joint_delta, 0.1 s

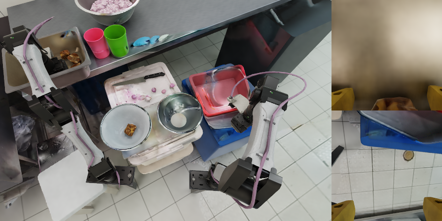R joints -22 73 71 -77 4 -58, 211 -330 182, 15 -13 -98, 56 -80 19, 60. L joints 35 127 142 -91 1 4, 378 489 215, 22 12 -97, 51 -86 1, 66. Camera -100 -28 840, 46 3 -88, 6 -100 0

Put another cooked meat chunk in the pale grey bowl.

R500500500500500500499 L497466456513494499501
